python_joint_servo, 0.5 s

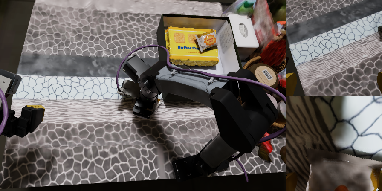R joints 28 102 57 -43 5 -31, 270 -182 17, 8 -6 -100, 85 -51 10, 89. L joints -23 60 58 -45 8 8, 263 172 233, 57 -40 -72, -57 -82 1, 93. Camera 37 -17 730, 33 -21 -92, -25 -96 13
right.servo_j([0.495, 1.772, 0.992, -0.753, 0.088, -0.538])
right.gripper.move(0.089)
left.servo_j([-0.406, 1.043, 1.009, -0.782, 0.146, 0.147])
left.gripper.move(0.093)

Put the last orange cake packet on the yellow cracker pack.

right.servo_j([0.496, 1.769, 1.002, -0.756, 0.090, -0.538])
